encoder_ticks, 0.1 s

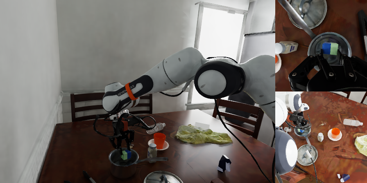R joints 8 44 -8 -79 6 108 18, 659 27 121, -28 0 -96, 31 95 -9, 43. Camera 182 570 602, 59 -77 -22, -79 -62 5
2140,2553,1962,1154,2116,3280,2256,43

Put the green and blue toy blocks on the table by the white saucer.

2132,2470,1952,1072,2065,3285,2148,3
